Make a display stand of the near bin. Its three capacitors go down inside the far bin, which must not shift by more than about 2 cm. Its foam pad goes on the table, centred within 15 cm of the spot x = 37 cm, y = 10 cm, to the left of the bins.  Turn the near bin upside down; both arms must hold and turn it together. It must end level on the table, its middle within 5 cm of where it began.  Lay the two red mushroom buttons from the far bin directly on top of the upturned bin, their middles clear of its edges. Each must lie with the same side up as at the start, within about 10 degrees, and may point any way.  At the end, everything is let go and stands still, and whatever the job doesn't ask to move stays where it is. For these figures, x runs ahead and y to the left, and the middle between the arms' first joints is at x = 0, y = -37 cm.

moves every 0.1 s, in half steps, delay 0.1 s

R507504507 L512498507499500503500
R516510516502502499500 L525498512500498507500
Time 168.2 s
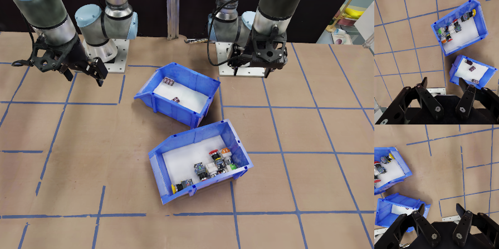C561 R432625351497600505401497513088 L556618358508600505401507509088

R539524539503506498500 L563494532500498517493
R561534560508510497500 L594490549499496527493
R587550588509516496493 L634486568499494537486
R609562610513520494493 L661482583498492547486
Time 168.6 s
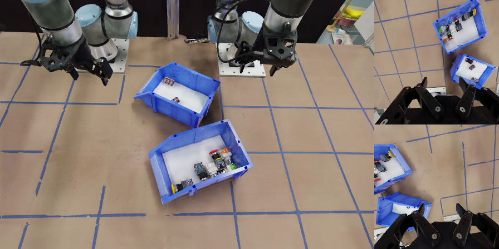C561 R436628355498600506401497516088 L562617361502600505400501508086

R622572625514522493489 L681480594497492553484
R632576635514524493489 L690478600497492556486
R635580640516524491488 L695476604495492557484
R637580644517524493492 L698476604496490558486
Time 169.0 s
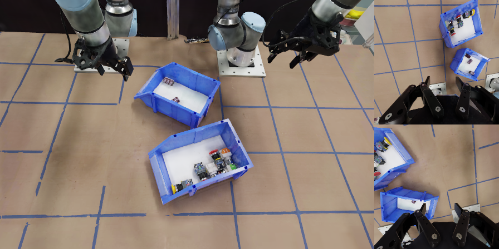C561 R450636369502599512403499524080 L583615372481598505402481505072

R639582642517524493490 L699474606496490558484
R640582644517524493492 L701472605495490559487
R637584644517524493490 L702472604495490559484
R636586642515524494493 L702472604495490559486
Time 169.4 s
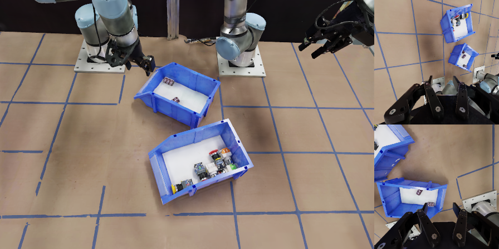C561 R467646385506598519406500534073 L608613384458591504409458502058

R621600630513520494492 L692474599496490554486
R605616617511516495495 L681476594496490551488
R577628595508512497500 L645480577497492541491
R556634575506508498500 L612484561497494531493
